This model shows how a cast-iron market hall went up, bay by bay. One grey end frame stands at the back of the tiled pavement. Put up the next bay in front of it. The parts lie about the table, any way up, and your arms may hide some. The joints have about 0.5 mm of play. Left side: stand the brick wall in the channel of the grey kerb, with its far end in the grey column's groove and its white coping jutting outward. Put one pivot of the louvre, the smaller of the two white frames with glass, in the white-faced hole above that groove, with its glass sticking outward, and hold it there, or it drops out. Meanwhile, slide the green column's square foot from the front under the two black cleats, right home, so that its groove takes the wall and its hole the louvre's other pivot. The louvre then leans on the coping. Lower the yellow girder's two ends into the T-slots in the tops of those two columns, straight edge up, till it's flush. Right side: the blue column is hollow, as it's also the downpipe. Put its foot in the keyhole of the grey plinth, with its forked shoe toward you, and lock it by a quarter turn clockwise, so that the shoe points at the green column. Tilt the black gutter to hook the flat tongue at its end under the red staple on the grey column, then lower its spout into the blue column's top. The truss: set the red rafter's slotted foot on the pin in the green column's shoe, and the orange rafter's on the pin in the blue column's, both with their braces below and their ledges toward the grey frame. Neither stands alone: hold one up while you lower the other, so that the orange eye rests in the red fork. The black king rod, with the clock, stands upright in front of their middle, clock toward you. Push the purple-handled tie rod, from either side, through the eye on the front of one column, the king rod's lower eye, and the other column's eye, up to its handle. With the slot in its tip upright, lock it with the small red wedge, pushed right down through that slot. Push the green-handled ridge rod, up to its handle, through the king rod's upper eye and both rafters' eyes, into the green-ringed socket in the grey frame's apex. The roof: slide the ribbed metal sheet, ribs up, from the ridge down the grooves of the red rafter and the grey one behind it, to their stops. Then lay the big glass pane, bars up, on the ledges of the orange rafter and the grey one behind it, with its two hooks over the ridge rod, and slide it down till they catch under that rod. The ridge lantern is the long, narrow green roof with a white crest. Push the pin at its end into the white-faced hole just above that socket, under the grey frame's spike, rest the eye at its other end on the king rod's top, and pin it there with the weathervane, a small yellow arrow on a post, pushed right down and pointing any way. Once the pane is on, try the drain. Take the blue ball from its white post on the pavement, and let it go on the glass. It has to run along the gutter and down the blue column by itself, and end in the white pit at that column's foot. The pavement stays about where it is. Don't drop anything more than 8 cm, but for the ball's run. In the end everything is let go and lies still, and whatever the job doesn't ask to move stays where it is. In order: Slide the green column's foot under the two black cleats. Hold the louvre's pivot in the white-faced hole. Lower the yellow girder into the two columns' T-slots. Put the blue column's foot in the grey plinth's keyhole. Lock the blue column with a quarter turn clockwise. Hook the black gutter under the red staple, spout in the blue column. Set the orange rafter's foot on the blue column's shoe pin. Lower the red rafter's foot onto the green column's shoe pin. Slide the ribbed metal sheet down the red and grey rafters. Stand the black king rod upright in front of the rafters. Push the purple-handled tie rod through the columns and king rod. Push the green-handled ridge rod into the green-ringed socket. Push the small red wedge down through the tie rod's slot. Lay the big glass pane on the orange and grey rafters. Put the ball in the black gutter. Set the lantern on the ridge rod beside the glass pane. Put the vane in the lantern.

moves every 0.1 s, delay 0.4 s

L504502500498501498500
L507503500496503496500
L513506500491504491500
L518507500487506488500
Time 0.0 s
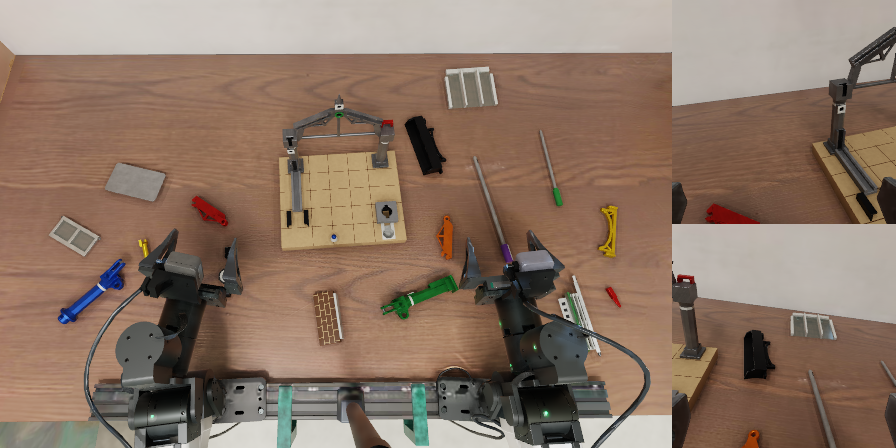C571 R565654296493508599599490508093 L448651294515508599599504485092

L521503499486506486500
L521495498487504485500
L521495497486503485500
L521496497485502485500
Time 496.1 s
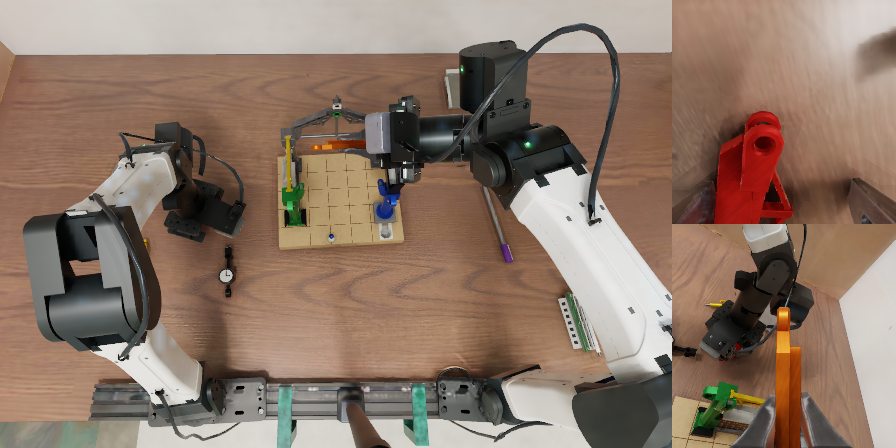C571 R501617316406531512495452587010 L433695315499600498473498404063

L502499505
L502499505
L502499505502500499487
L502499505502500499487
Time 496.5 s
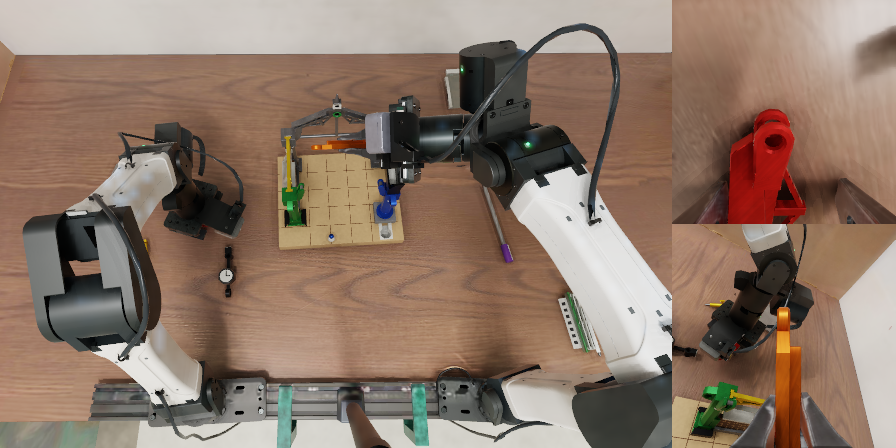C571 R501617316406531512495452587010 L433695315498600498474498404051

L502499504502500499494
L502500502
L502500502
L502500502
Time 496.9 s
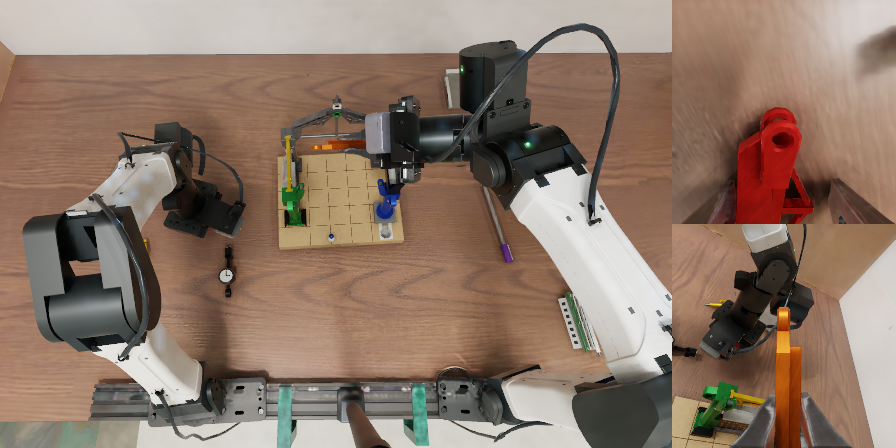C571 R501617316406531512495452587010 L433695316499600499474499404039

L502500502501500500462
L502500502501500500462
L502500502501500500466
L502500502501500500467
L502500502501500500467
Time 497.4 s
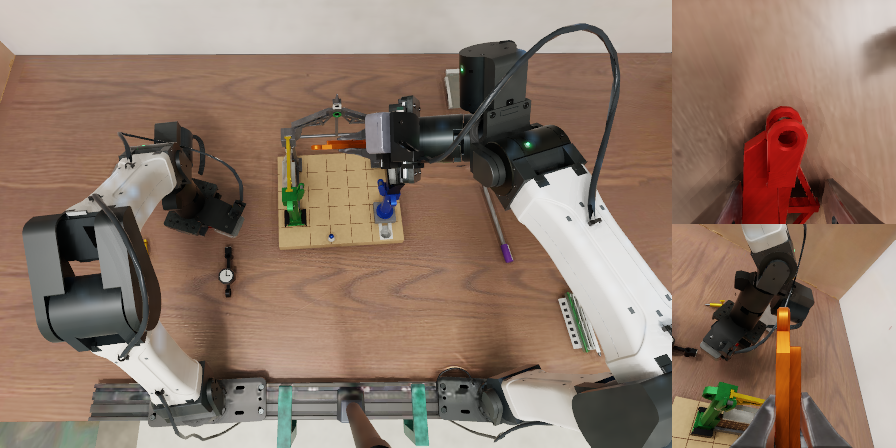C571 R501617316406531512495452587010 L433695316499600499474499404035

L502500502
L502500502
L502500502
L502500502
L502500502
L502499502
L502500502
L502500502
L502500502
L502500502
L502500502
L502500502
L502500502
R503496502498500500491 L502491502
R506492503496500500491 L502482502
R509491504492500500491 L505468503503499499490
R511496506488500501491 L509454506506499498490
R511502508489500501491 L509449513510498499490
R513510508486499501491 L514444516516495497490
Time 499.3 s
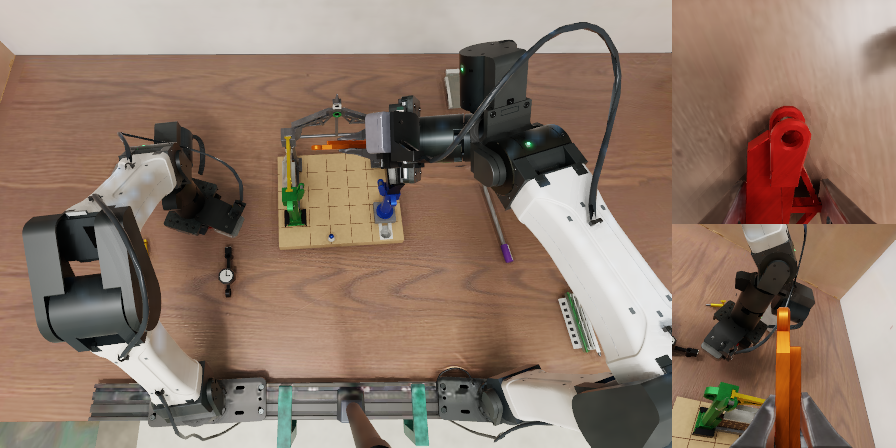C571 R501616315406532511495453588010 L433695316499600499474498404034

R514516507484499501491 L521446513518493495490
R513516508487499502491 L522453509516493495490
R513518508487498502491 L525455503515492493490
R514519507486498502491 L527459500514491492490
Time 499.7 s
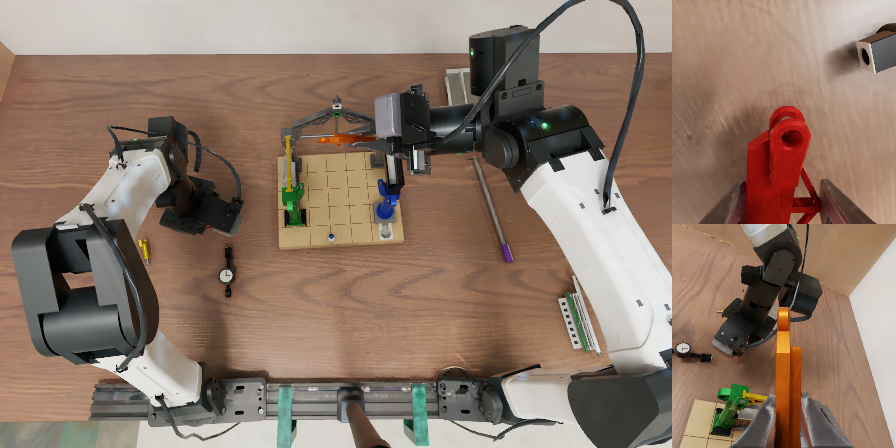C571 R504615315406533507495465594010 L435686315501600501475502403034

R512516507489498503491 L525463499513491493490
R511523507491498503491 L526459500515491492490
R511528506491498503491 L526458499515490491490
R510527506492499503491 L524462499514490492490
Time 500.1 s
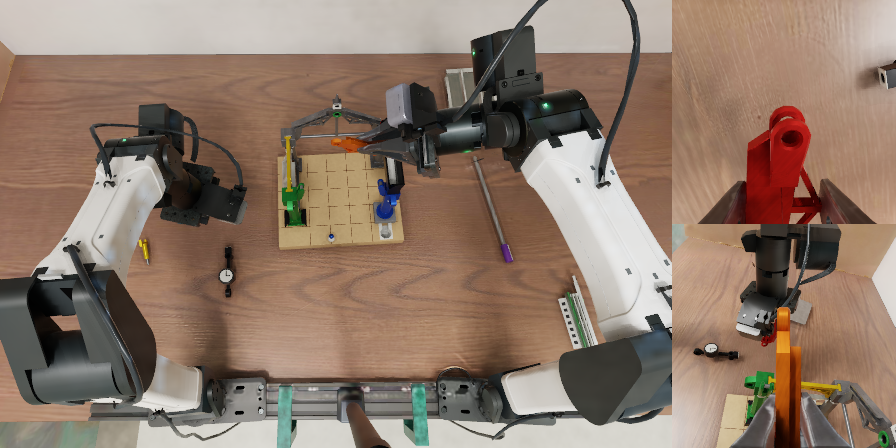C571 R509621317406535501495485599010 L441674317506598517482518403034

R508529505494499502491 L525460499514490492490
R505530501495499502491 L526460497514489491490
R504530500494499502491 L522463497513490492490
R502526500495499502491 L522461497514489491490
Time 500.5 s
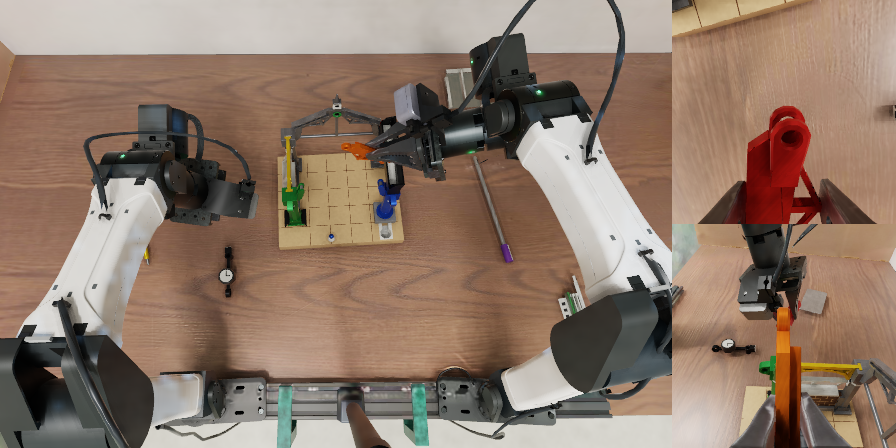C571 R512628319406534497495495600010 L449663318511593534491535407034

R501521500496499502491 L522460497514489491490
R501517499497499502491 L519464497513489492490
R501515498497500501491 L519463497515487492490
R501514498496500501491 L520463497516485492490
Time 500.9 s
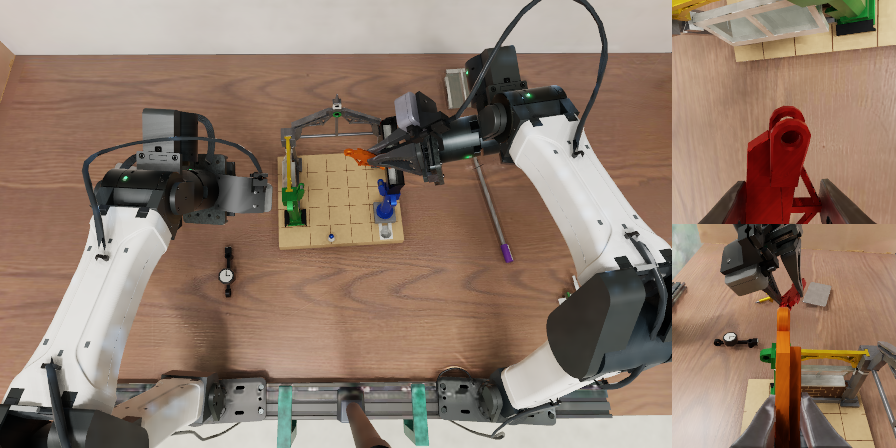C571 R512633319406533495494498600010 L457653318515586548501548412034

R501512497496500501491 L513471496512487494490
R502510498496500501491 L511480498513485493490
R502510497495500501491 L514488499516484492490
R501510497495500501491 L519493497517483491490
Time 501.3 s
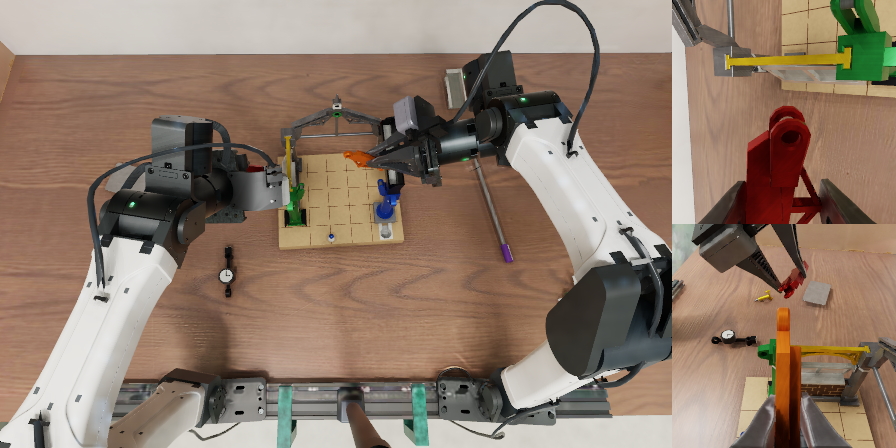C571 R512635319406533496494496600010 L466644319520576562511561422034

R501510497495500501491 L518494496518481489490
R502510497495500501491 L515494498518480489490
R502510497496500501491 L513495499518479489490
R501510497496499501491 L512494499519478489490
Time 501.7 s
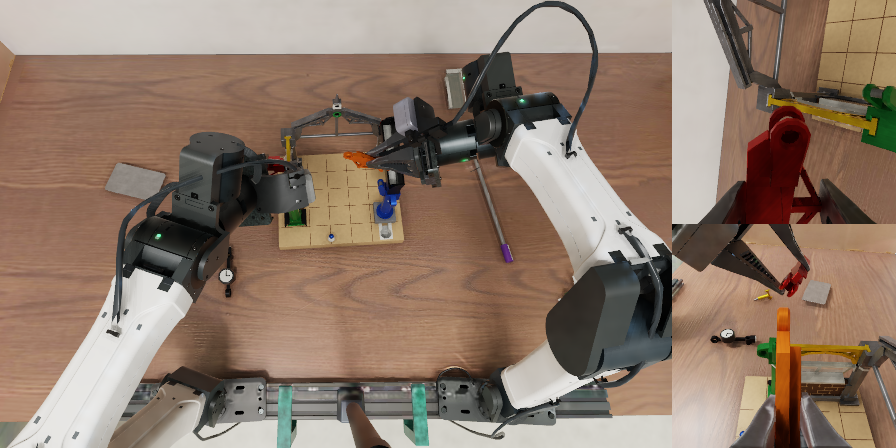C571 R512635319406533496494496600010 L476641319521563575522572434034

R501510497496499501491 L511495500519478489490
R501509497496500501491 L509501500517478490490
R502509498496500501491 L507502500515479491490
R502509497496500501491 L499501499510482494490
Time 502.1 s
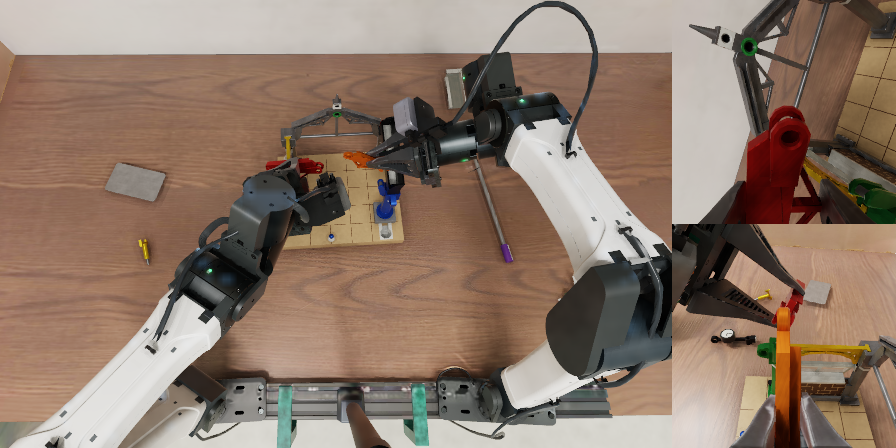C571 R512635319406533496494496600010 L488640319520541589538580454034

R501509497496500501491 L497500499509483495490
R501509497496499501491 L498496499510485495490
R502509497496500501491 L501498498509487495490
R502509497496500501491 L497500498505489498490
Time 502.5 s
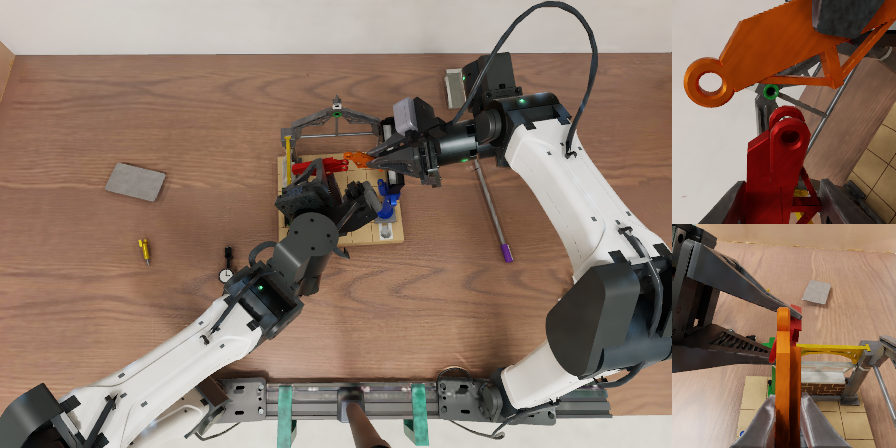C571 R512635319406533496494496600010 L496642319512524596551582474034

R501509497495500501491 L494502498504490499490
R501509497496499501491 L494502498504491498490
R502509497496500501491 L495504497504492498490
R502509497496500501491 L493505497502493500490
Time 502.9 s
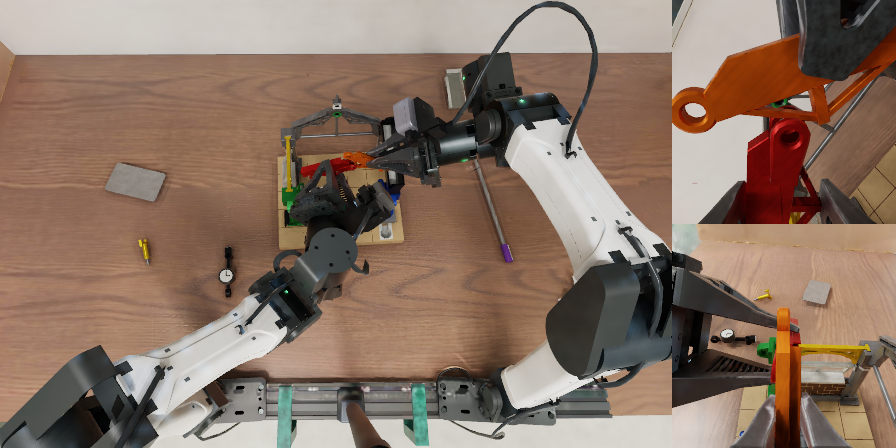C571 R512635319406533496494496600010 L498642320505514599557581486034

R501509497495499501491 L490505498501494501490
R501509497496499501491 L490502499501495500490
R501509498496500501491 L492500499501495500490
R501509498497500501491 L494498499501496500490
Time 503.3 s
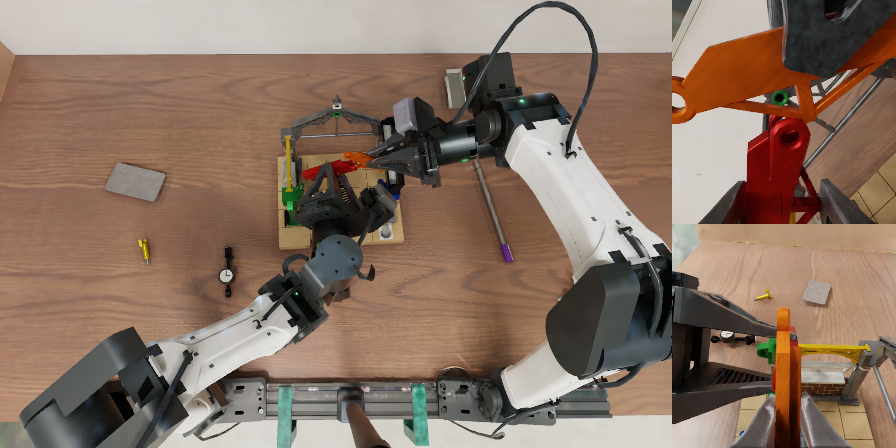C571 R512635319406533496494496600010 L498644320501510600560580492034

R502509498496500501491 L495497499501496500490
R502509497496500501491 L495497499501496500490
R502509497496500501491 L495497499501496500490
R501509497496499501491 L495497499500496500490
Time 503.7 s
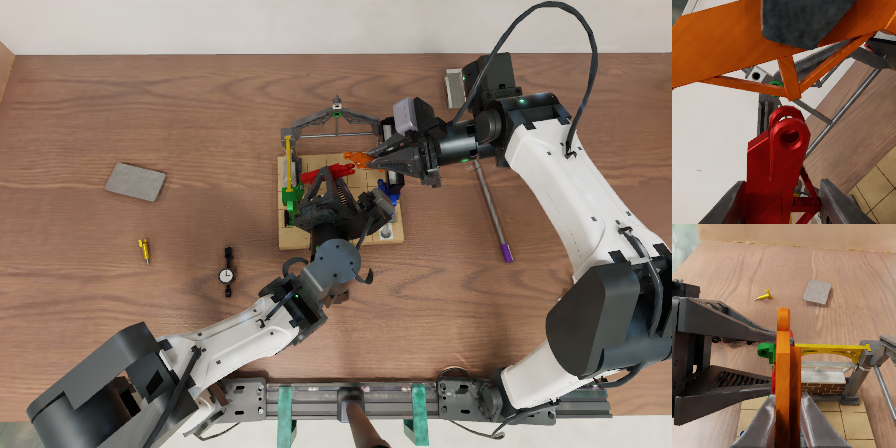C571 R512635319406533496494496600010 L498645319500509600560580492034

R501509497496499501491 L494496499500496500490
R501509497496499501491 L495496499501496500490
R502509498496500501491 L495495499501496499490
R502509498496500501491 L495495499501496499490
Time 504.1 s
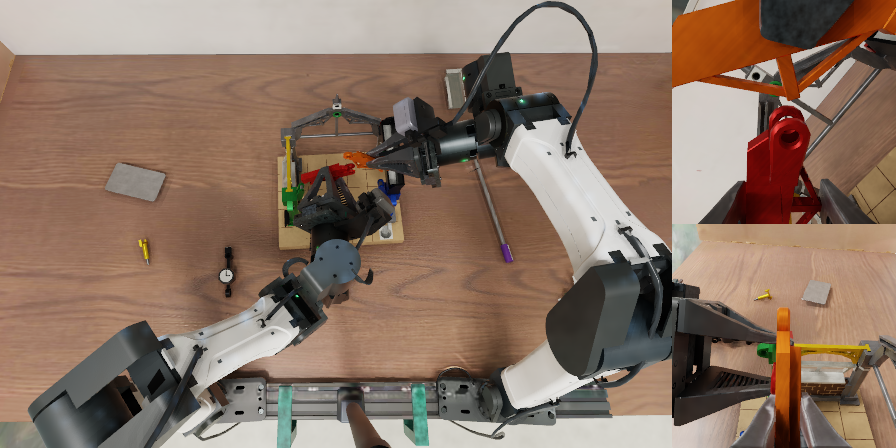C571 R512635319406533496494496600010 L498645319500509600560580493034

R501509497496500501491 L495495499501496500490
R501509497496499501491 L495495499501496500490
R502509497496499501491 L495496499501496500490
R502509497496500501491 L495496499501496499490
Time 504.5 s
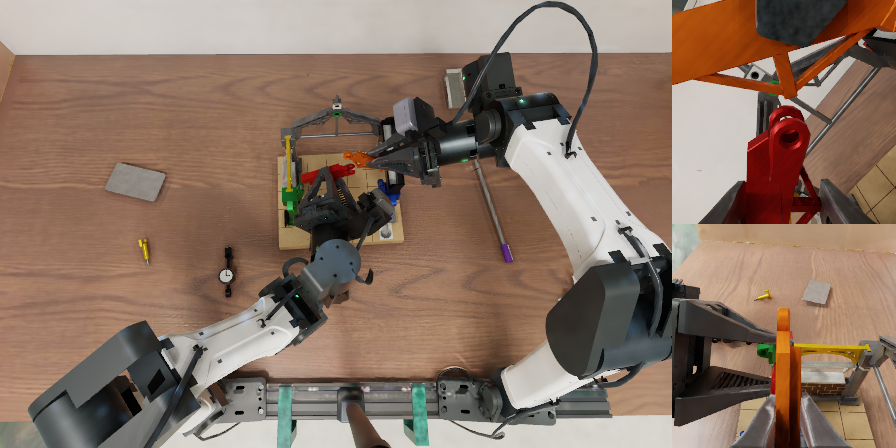C571 R512635319406533496494496600010 L498645319500509600559580492034

R501509498497500501491 L495496499501496499490
R501509498496500501491 L495496499501496499490
R501509497496500501491 L495496499501496499490
R502509497496500501491 L495496499501496499490
R502509497495500501491 L495496499500496500490
R502509497495500501491 L495496499500496500490
R501509497496499501491 L495496499501496499490
R501509497496499501491 L496494499501497498490
R501509497496500501491 L497495499501497499490
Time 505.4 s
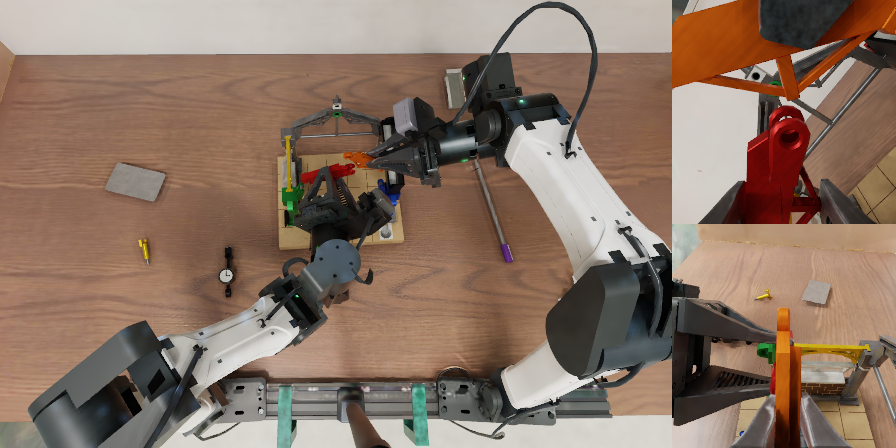C571 R512635319406533496494496600010 L497645319500509600559580493034

R501508498496500501491 L497495499501497499490
R502509497495500501491 L497495499501497499490
R502509497496500501491 L497495499
R502509497496500501491 L497495499
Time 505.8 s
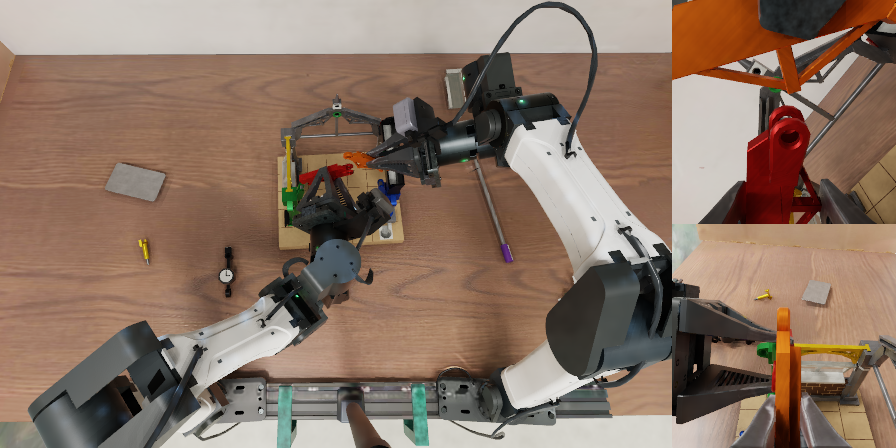C571 R512635319406533496494496600010 L497646319499509600559580493034

R502509497496500501491 L497495499
R501509497495499501491 L498495499
R501509497496499501491 L498495499
R501508498496500501491 L498495500
R501508499497500501491 L498495500
R501508498496500501491 L498495500
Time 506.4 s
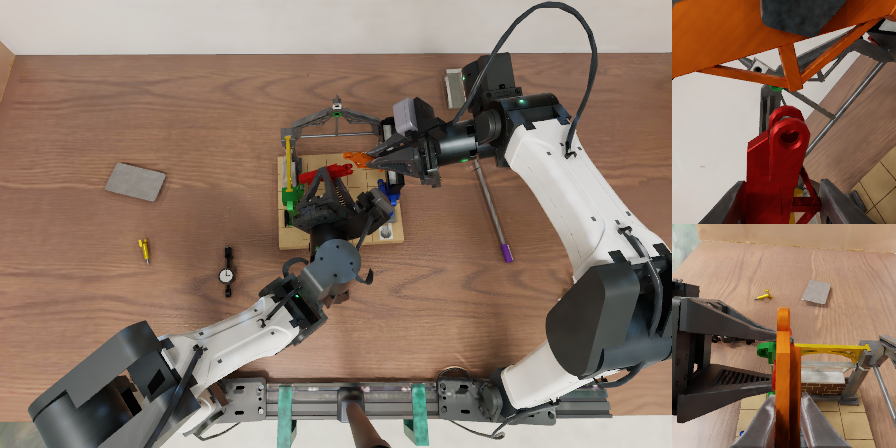C571 R512636319406533496494497600010 L497645319498509600559581494034

R501507498497500501491 L499495500
R501507498497500501491 L499495500
R501506499497500501491 L499495499
R501505499497500501491 L499495500
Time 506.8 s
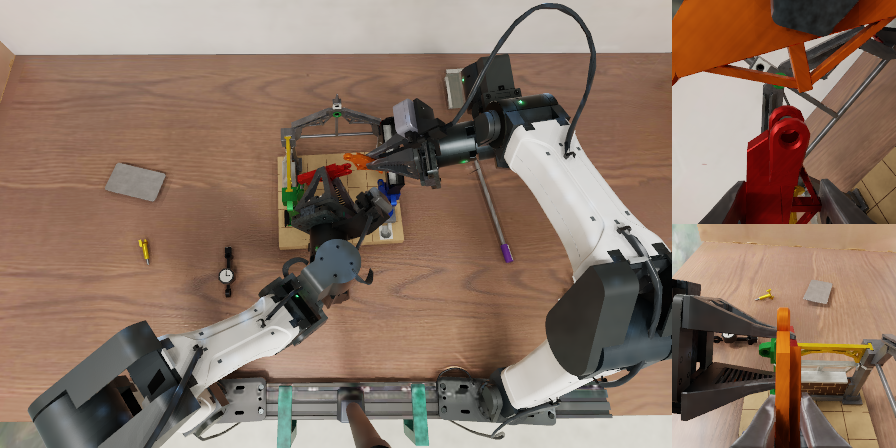C571 R512636319406532495494497600010 L496645319497509600559581494034

R501505499497500501491 L499495500
R501505499497500501491 L499495500
R501505499 L499495500
R501505499 L499496500
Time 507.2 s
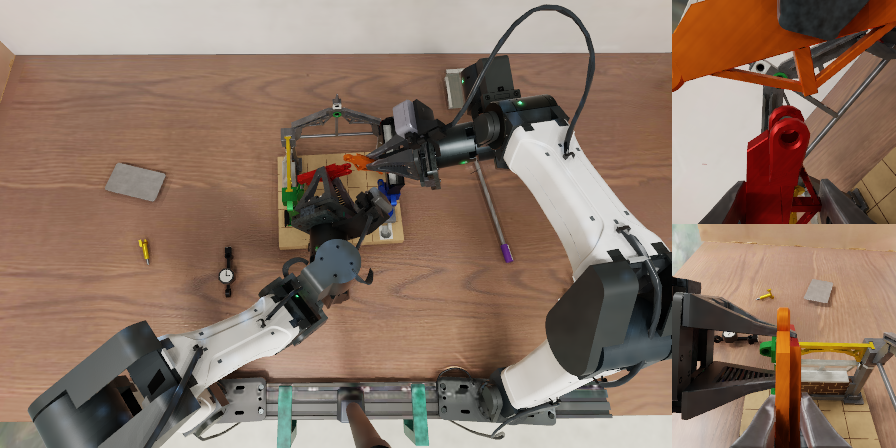C571 R512636319405532495494498600010 L496645319497509600559581494034

R501505499 L499496500
R501505500 L500496500
R501504500 L500496500
R502504501 L500496500
R502504501 L500496500
R502504501 L501496500
R502504501 L501496500
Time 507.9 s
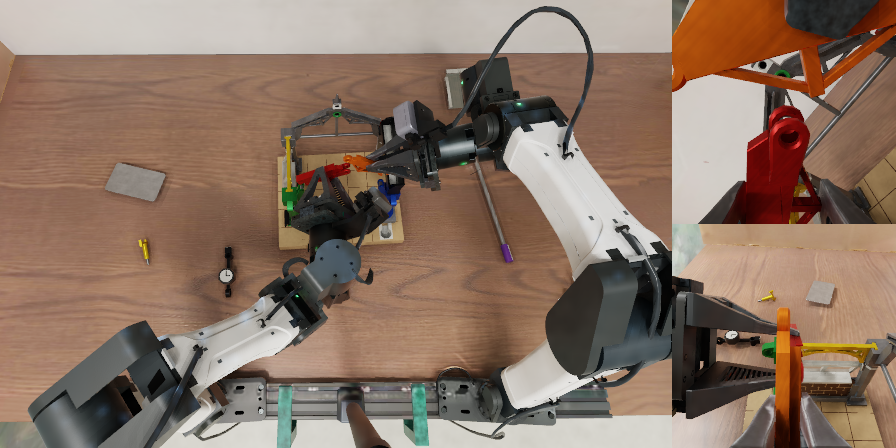C571 R512637319405531494494499600010 L496645319496509600559581495034

R502503501 L501496500
R501503500 L500496500
R501503500 L501496500
R501502500 L501496500
R501502500 L501496500
L501496500
L501496500
L501496500
L501496500
L501495500
L501496500
L501495500
L501495500
L501495501
L500492500501500497490
L499489500502500497490
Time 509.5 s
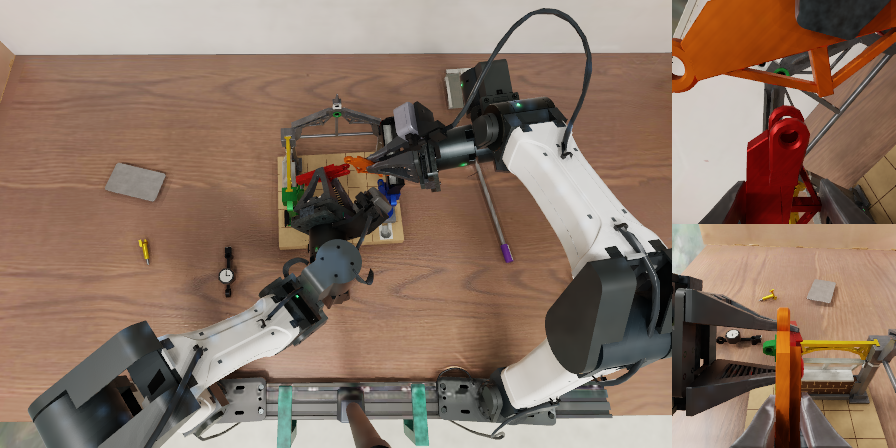C571 R512637318405531494494500600010 L496646319496509599559581495034

L500491500502500497490
L501495501501500498490
L501497501
L501497501
L501497501
L501497501
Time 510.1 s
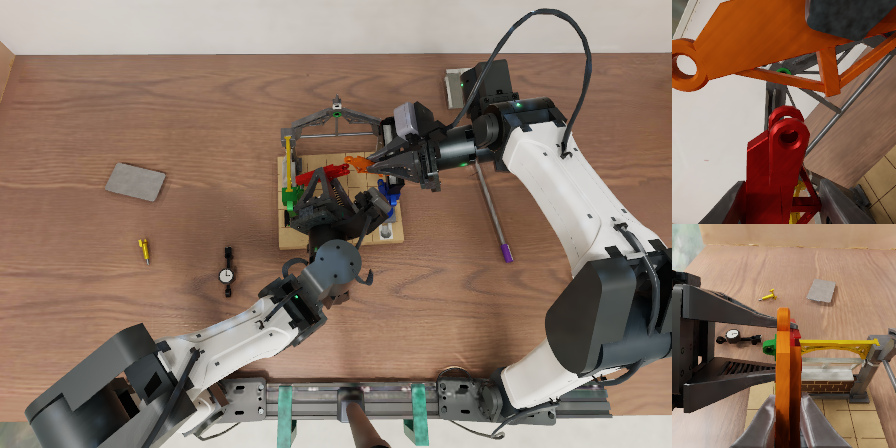C571 R512638318405531494494500600010 L496645319496509599559581495034

L501497501
L501497501
L501497501
L501498501
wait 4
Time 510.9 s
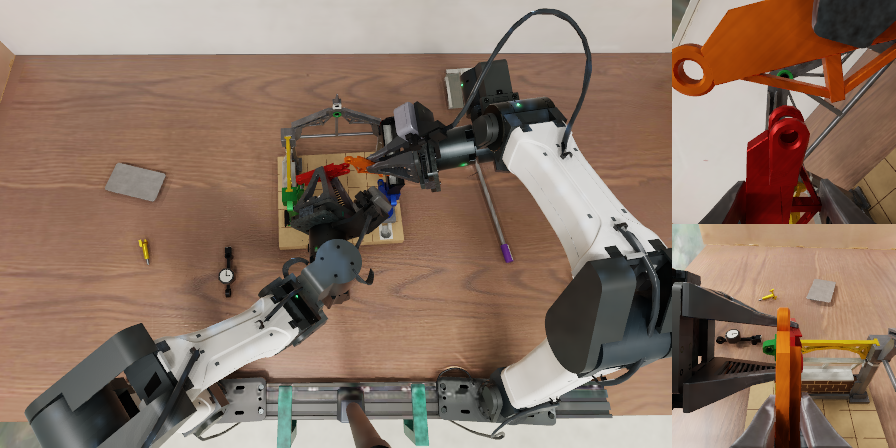C571 R512638318405531494494500600010 L496645319496509600560580495034

L501502499501501501490
L502504498
L501508498499502503490
L500512498498502505490
L500512498498501505490
L500512498498501505490
L500513498497501505490
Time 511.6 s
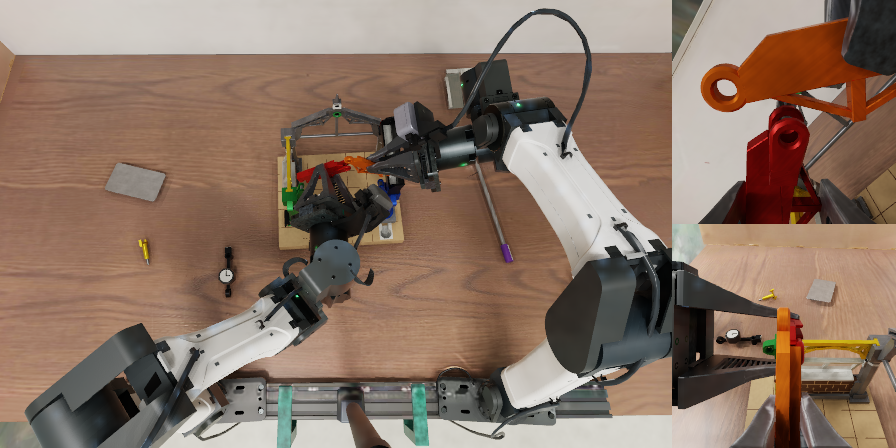C571 R512638318405531494494500600010 L496642319496506600563578497034

L500513498497501505490
L500513498497501505490
L500513498497501505490
L500513498497501505490
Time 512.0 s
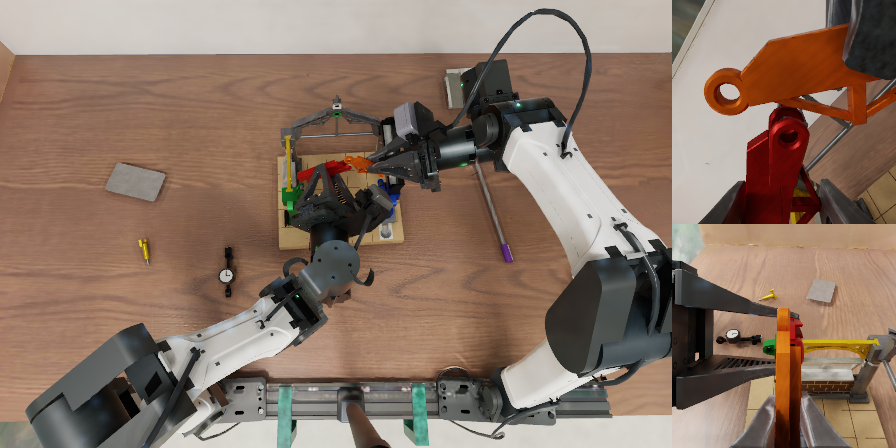C571 R512638318405531494494500600010 L496642319496506600563578498034

L500513498497501505490
L500512498497501505490
L499511498498501504490
L499510499498501504490
L499509499498501503490
L499509499499501503490
L499508499499501503490
L499509498498501503490
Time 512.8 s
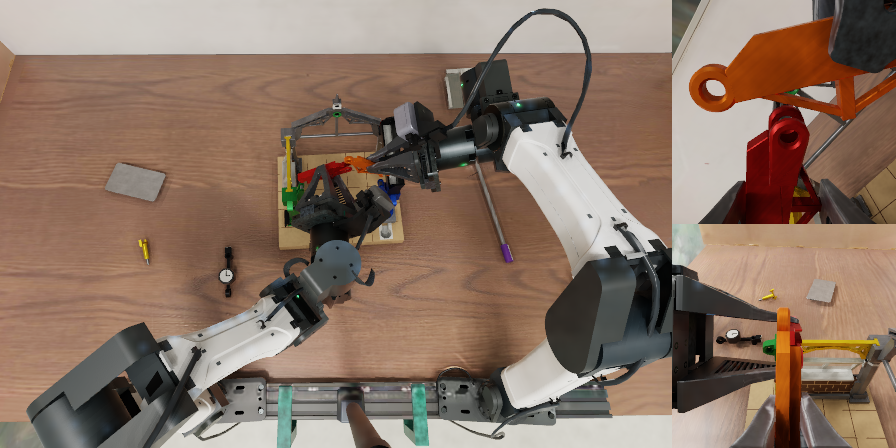C571 R512638318405531494494500600010 L497643319496507600561579497034

L498509498498501503490
L498508498498501502490
L499507498
L498507498
L498506498
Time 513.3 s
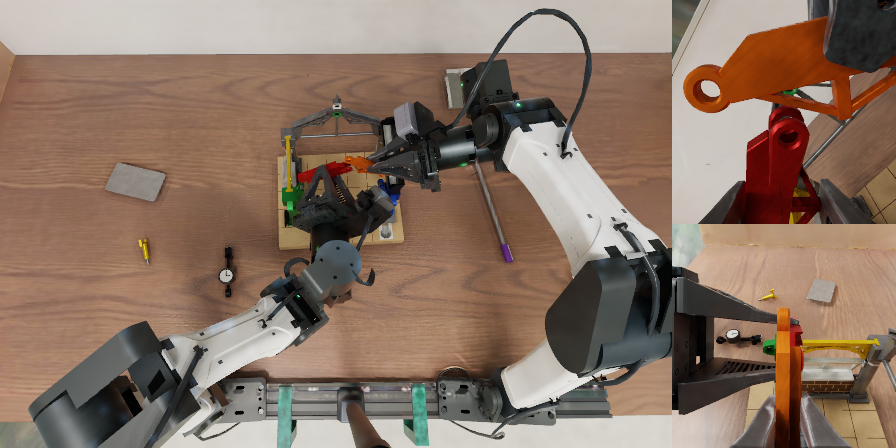C571 R512638318405531494494500600010 L497644319496507600561579497034

L499506498
L498506498
L498506498
L499506498
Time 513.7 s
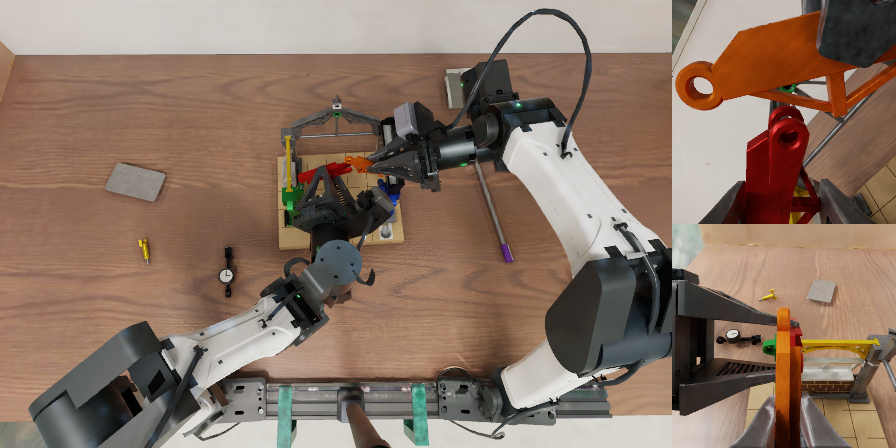C571 R512638318405531494494500600010 L497644319496507600560580496034

L498506498
L498506498
L498506498
L499506498
L497509498
L497510497499501502490
L498507498
L500502500
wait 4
